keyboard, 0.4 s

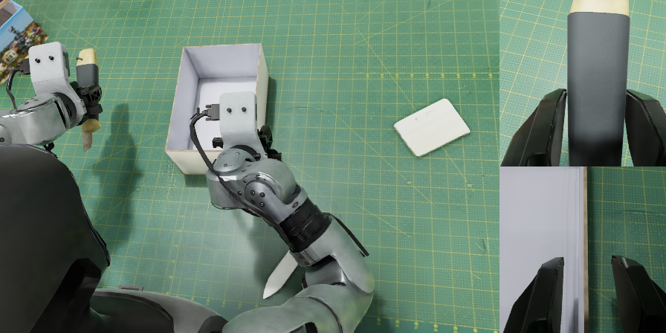R -98 612 342, 8 63 77, 100 -2 -8, 26. L -374 570 419, -7 68 73, 100 1 9, 31. Camera 694, -16 90 41, 98 17 0

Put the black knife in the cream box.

L> x26
